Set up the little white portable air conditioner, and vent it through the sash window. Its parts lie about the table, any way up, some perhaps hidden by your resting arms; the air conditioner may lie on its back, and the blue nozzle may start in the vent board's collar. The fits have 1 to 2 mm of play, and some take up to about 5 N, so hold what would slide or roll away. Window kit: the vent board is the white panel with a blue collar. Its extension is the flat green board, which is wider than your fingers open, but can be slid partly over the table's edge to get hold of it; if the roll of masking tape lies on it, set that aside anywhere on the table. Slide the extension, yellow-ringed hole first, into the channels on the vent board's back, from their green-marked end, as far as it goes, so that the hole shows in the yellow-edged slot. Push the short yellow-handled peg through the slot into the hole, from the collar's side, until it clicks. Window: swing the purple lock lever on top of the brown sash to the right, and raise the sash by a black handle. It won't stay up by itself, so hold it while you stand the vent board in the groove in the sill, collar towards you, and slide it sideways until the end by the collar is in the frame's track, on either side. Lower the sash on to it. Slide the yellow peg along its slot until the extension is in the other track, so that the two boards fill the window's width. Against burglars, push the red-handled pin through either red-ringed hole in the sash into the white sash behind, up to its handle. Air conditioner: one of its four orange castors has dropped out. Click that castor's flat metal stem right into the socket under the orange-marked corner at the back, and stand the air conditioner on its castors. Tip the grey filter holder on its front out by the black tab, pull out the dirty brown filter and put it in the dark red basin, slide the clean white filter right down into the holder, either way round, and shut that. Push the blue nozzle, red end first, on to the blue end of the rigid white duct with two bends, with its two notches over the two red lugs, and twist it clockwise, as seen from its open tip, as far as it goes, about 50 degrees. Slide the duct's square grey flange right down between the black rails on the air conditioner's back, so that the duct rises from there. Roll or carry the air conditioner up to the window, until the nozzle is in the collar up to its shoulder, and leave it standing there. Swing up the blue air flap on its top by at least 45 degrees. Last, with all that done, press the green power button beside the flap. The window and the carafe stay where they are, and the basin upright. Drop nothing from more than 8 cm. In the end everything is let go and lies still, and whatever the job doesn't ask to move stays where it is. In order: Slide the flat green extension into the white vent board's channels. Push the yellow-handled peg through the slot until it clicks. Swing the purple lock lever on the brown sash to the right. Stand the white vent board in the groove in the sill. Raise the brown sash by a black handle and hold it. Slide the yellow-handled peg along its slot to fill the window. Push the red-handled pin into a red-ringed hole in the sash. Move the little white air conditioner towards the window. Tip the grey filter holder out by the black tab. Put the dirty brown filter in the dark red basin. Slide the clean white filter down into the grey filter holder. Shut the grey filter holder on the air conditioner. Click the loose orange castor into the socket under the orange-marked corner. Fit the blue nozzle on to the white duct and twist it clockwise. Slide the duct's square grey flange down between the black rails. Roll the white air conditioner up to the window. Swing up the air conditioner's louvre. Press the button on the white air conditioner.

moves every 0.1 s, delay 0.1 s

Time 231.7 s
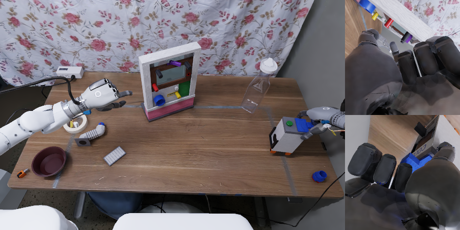C554 R638691369500600499481499402070e625645249 L458667392540563566560427533031e378616286

R461496503501497500490
R475496502
R475497503
R469498503500499500490
R459498503501497500490
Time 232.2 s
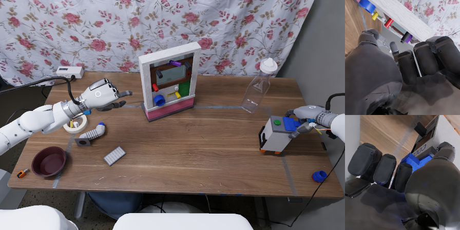C554 R624691370500600499483499401070e624647248 L458667392540563566560427533031e378616286

R473498502
R474498502500498501490
R469498503500498500490
R460497504501497500490
R473496503
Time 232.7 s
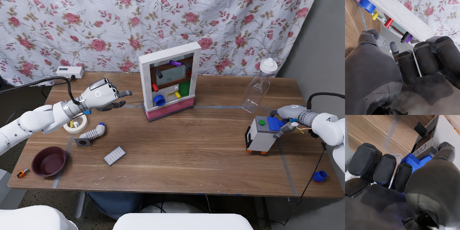C554 R608691371500600499486499401070e623649248 L458667392540563566560427533031e378616286

R474497503
R470496504501498500490
R460496504501496500490
R474496503
R474496503
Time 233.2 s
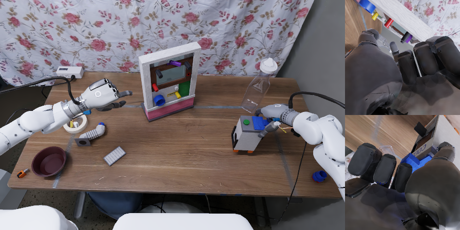C554 R594691372500600499490499401070e623650251 L458667392540563566560427533031e378616286

R470496504501498500490
R460496504501496500490
R474496503
R474496503
R470496504501499500490
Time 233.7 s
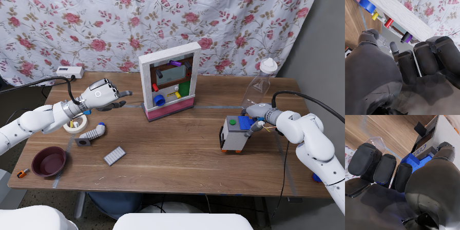C554 R580691373500600499492499400070e622650255 L458667392540563566560427533031e378616286

R460496504501497500490e499497521
R473495504e500496516
R474495504501497499490
R470495505
R460495504501497500490
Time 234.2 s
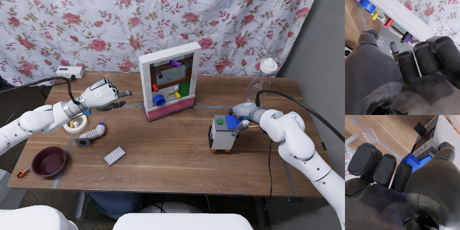C554 R566691374501600499494499400070e621650263 L458667392540563566560427533031e378616286

R471495504501497501490
R471495504
R469496505501499500490
R458495504501497501490e488506527
R470495503501497501490e495499519
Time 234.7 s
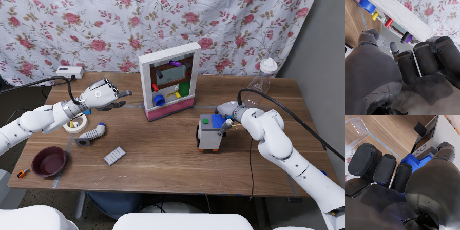C554 R551692375501600498497498400070e617655272 L458667392540563566560427533031e378616286

R475497504
R476501505502499500490
R472503502500497501490
R482502501e496498512
R493504503e501494506
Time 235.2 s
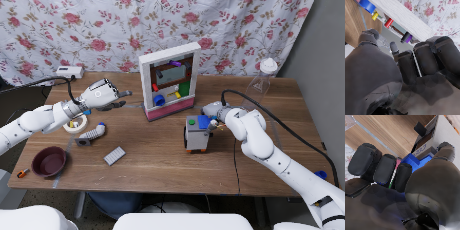C554 R539693375500600498500498400070e612657280 L458667392540563566560427533031e378616286

R500507504
R501510502
R501509502
R501508501
R500504502
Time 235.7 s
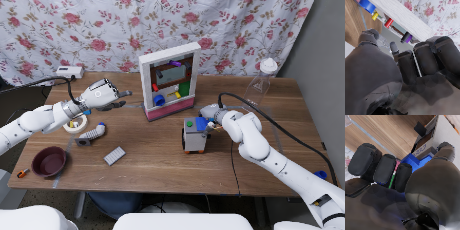C554 R538697376500600498501498400070e612657281 L458667392540563566560427533031e378616286

R500504501e503496500
R500504502e503495500
R501505502
R501502503
R502501502
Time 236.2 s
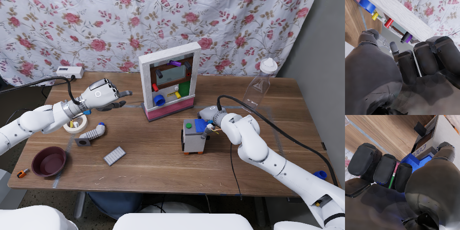C554 R537700376500600499501499400070e613656280 L458667392540563566560427533031e378616286

R502501502
R502500501
R502500501
R502500501
R502500501
hold
R501501500501500500519
R501500500501500500519
R501500499500500500516
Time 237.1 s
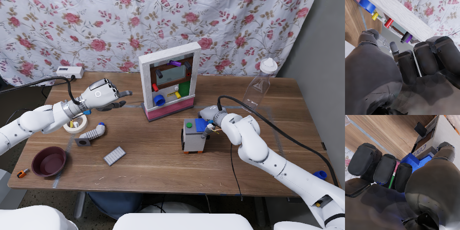C554 R538700376500600500501500400075e613656280 L458667392540563566560427533031e378616286

R500500498
hold
hold
hold
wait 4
R500490500 L514500503500498501540
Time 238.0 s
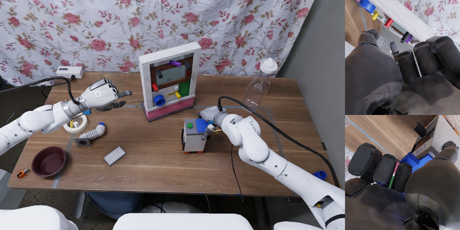C554 R538700376500600500501500400083e613656280 L458667392540563566560427533031e378616286

R500481501 L529500507499497502540
R500475503 L540498505498498503540
R500482503 L527498502499499502526
R500483502 L526496504500499501514
R500480500 L530498508500497502500
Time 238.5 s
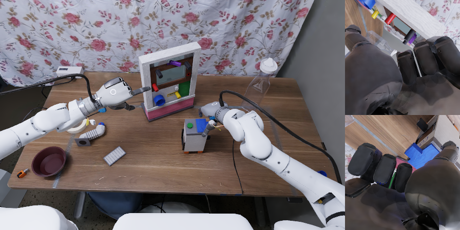C554 R538693376500600499501499400083e614654282 L469668395535566567561430538090e380616289

R500475502e505483511 L540497506499497503500
R500482503e506483509 L527497502
R501492503 L527497503499499501500
L530498508499497502500
L540497506499497503500
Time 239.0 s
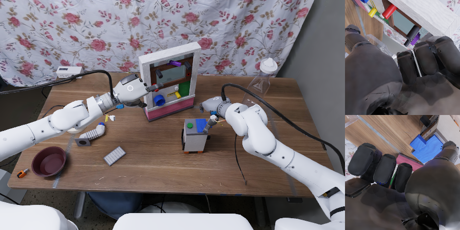C554 R538686376500600500500500400083e616649284 L482668399528569567561434543091e382617295

L541497503497495501500
Re503491503 L541497501495494499500
Re504490503 L531498499496496499500
L528498495493494497500
L528499495489489495500
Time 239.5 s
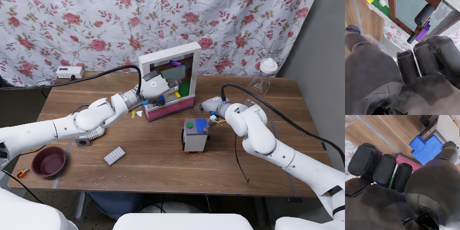C554 R538686376500600500501500400083e616647285 L499668401520574564557438553091e388618305

L534499489488489494500
L534499487488489493500
L527503486487490493500
Re503491502 L523505485486490493500
Re503491502 L516509483486491493500e512517508
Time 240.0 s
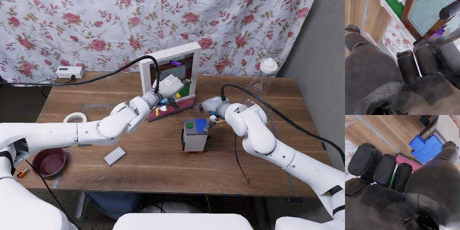C554 R538686376500600500501500400083e616647285 L511669397516585550537448577091e396621312

R502499500 L512511481486492492500e509518504
L506517479484492492500
L502518479484492492500
L501516479484492492500
L501517479484492492500
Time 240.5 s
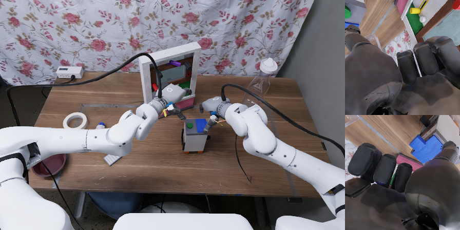C554 R538686376500600500501500400083e617645285 L514677387521594528518468593091e399628314

L502508488492496495500
L502507489493497495500
Re502493503 L500509489491495495500
Re502493503 L499511488490495495500
L500505493495497497500
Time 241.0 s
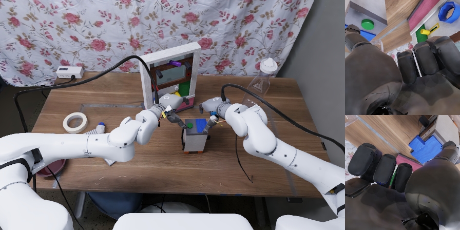C554 R538686376500600500501500400083e618644286 L514684380528595512507486599091e400634313

L500504495496498498500
L500505494495498498500
L501505494495498497500
L500504495496498497500
L500504495496497498500
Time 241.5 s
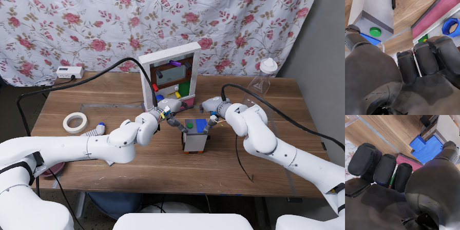C554 R538686376500600500501500400083e618643286 L514687377532595504503494600091e400637312

L499504495496497498500
L501503495496498498500
L501501497
hold
hold
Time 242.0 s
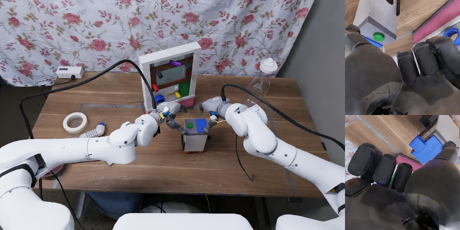C554 R538686376500600500501500400083e618643286 L514688375534594500499500600091e401639311

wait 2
L506509500
L510517500500498500500
L510522499
L507517497
L504513499
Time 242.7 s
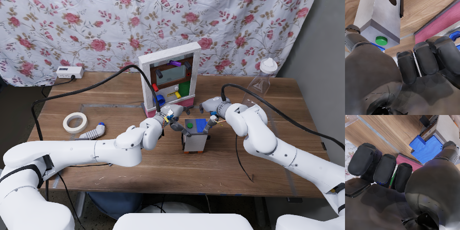C554 R538686376500600500501500400083e618643286 L517693375534594501498500600091e404643312

L503511501
L503512500
L503511499
L502508499
L502508500
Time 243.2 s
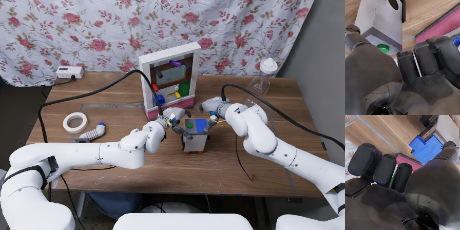C554 R538686376500600500501500400083e618643286 L519697375534594501497500600091e406645312

L502508500
L502509500
L501506500
L500503500
hold
